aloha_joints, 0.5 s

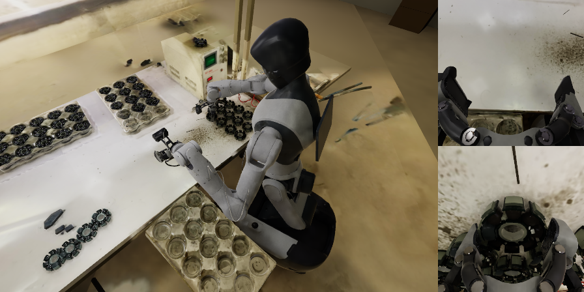R joints -18 -67 16 -48 -26 -11 74, 535 -209 16, 5 4 -100, 62 -79 0, 91. L joints 80 -54 -111 -124 38 -5 -77, 456 349 297, 77 -20 -61, -25 -97 0, 121. Camera -111 800 1182, 31 -53 -79, -87 -50 0
[1.390, -0.934, -1.933, -2.167, 0.661, -0.092, -1.343, 1.00, -0.317, -1.174, 0.273, -0.846, -0.453, -0.196, 1.289, 0.75]

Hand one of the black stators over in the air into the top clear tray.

[1.390, -0.934, -1.933, -2.167, 0.661, -0.092, -1.343, 1.00, -0.271, -1.119, 0.298, -0.966, -0.421, -0.154, 1.380, 0.41]
